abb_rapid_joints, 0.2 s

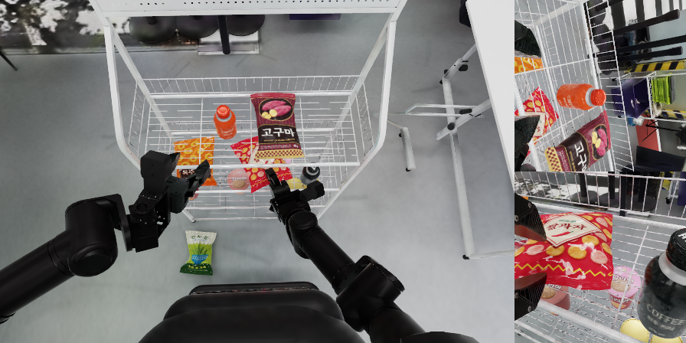R joints -18 -4 43 -42 -115 -9 -11, 507 -70 -185, 64 21 -74, -70 -24 -68, 41. L joints -19 62 -45 -136 82 28 51, 455 141 167, 78 -23 -59, -28 -96 0, 65. Camera 161 -9 915, 32 -1 -95, -3 -100 0
T_ROB_R: MoveAbsJ [-17.5,-4.0,43.0,-42.5,-115.5,-9.5,-10.6], vmax, fine, tool0;
T_ROB_R: g_MoveTo 41.2;
T_ROB_L: MoveAbsJ [-18.9,62.2,-45.2,-135.5,81.9,28.3,51.1], vmax, fine, tool0;
T_ROB_L: g_MoveTo 65.0;

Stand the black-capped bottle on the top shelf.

T_ROB_R: MoveAbsJ [-17.4,-4.1,43.0,-42.8,-115.6,-9.5,-11.2], vmax, fine, tool0;
T_ROB_R: g_MoveTo 59.9;
T_ROB_L: g_MoveTo 65.3;
